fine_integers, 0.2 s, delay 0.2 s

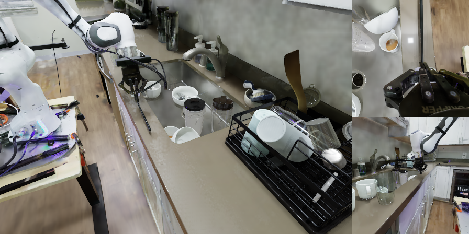R 434 -236 34, -4 -42 -90, -100 3 3, 5. Camera 298 -952 499, 33 71 -62, 91 -42 0
43416,-23616,3376,19381,-19909,4022,485

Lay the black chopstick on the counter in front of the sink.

43674,-23847,2131,19542,-20018,4230,25
